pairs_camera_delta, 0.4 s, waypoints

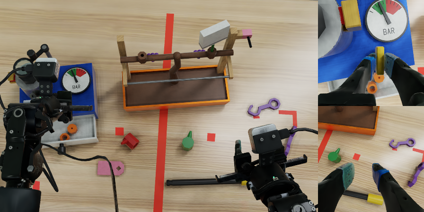R 172 71 781, -17 -50 85, 97 -22 7, 23. L -210 -13 877, 9 -19 98, 100 2 -9, 11. Camera 910, 0 -33 -94

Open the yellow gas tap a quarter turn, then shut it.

R: rotation rx=+0.1 ry=+0.1 rz=+0.0 grip=-1 | L: position x=-2 y=+2 z=+0 rotation rx=-0.2 ry=+5.2 rz=+16.4 grip=-11
